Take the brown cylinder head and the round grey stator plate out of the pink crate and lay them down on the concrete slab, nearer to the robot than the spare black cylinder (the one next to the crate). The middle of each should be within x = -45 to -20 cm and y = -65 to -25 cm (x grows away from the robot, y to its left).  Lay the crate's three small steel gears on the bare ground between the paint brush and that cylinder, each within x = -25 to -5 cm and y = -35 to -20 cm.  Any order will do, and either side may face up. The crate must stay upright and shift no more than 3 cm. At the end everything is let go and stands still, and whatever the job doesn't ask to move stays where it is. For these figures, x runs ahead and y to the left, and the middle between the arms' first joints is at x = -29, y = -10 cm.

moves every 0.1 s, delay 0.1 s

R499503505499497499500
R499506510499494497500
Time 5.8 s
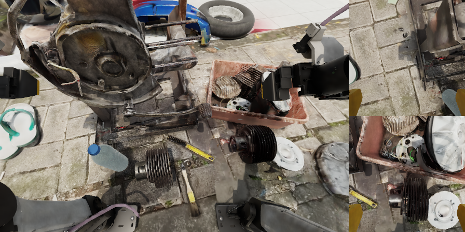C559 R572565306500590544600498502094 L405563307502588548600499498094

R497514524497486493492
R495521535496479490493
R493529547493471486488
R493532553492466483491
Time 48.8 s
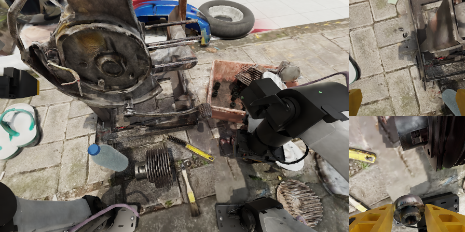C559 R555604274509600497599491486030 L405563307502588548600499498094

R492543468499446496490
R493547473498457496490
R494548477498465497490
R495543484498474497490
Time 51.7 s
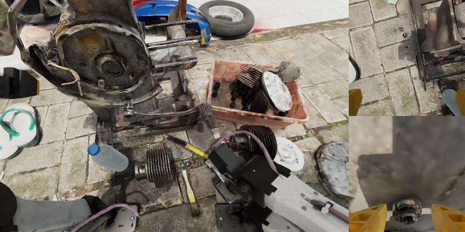C559 R551638259514599502580488558044 L405563307502588548600499498094

R499482502501503500500
R499472505502506501500
R501456515505513503500
R504446522506519503500
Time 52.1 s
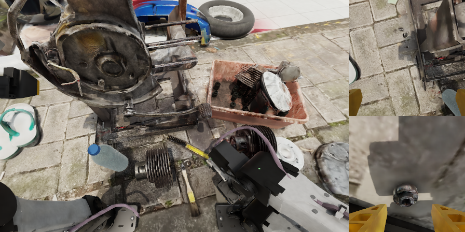C559 R551631259515599501581487558044 L405563307502588548600499498094

R507440531507530504500
R510439536507538504500
R511446540505547505500
R511453542503553505500
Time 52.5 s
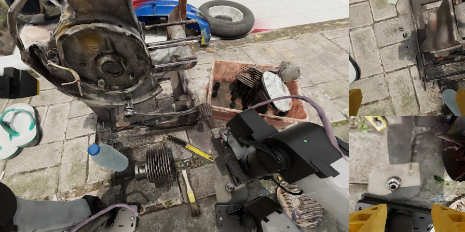C559 R554609269512599505595487529044 L405563307502588548600499498094

R505466549501558507500
R499476555501561508500
R491487564502564509500
R486495569502566509500
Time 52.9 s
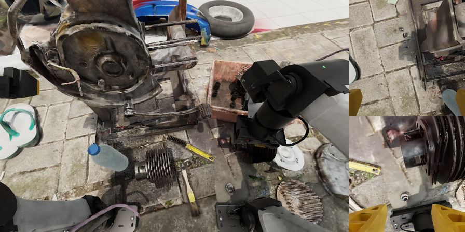C559 R556597288510600501596491474044 L405563307502588548600499498094

R483501574502568510500
R482503576502569510500
R485506575502570510500
R488509573501570510500
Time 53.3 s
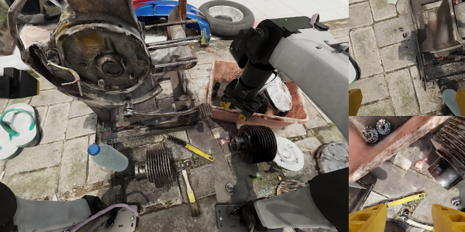C559 R550596314503600500563498422044 L405563307502588548600499498094

R497520561498568509500
R503529551495565508500
R508544532488553507500
R509554521484543507500
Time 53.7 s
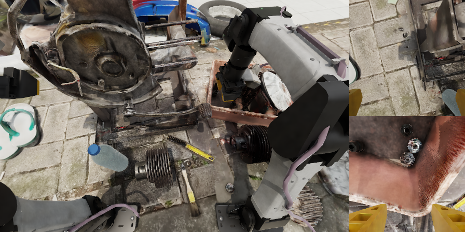C559 R548602336497600501506501400044 L405563307502588548600499498094

R506560507480528507500
R502560499479517507500
R499552495481510507500
R498545495484506507500
